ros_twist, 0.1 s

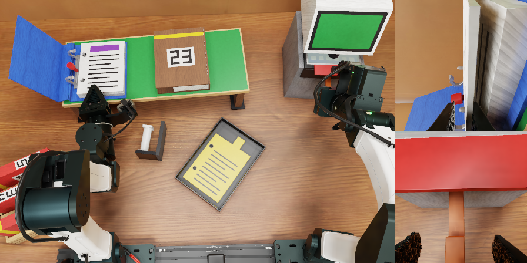R 380 -309 150, 64 -5 -77, -9 -100 0, 59. L 413 294 155, 98 20 -6, -6 0 -100, 13. Camera 16 22 931, 34 1 -94, -3 -100 -2

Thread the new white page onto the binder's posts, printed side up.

right_twist: {linear: {x: 0.000, y: 0.000, z: 0.000}, angular: {x: 0.00, y: 0.00, z: 0.00}}
right_gripper: {position: 0.060}
left_twist: {linear: {x: -0.065, y: -0.002, z: 0.010}, angular: {x: 0.00, y: 0.00, z: 0.00}}
left_gripper: {position: 0.018}
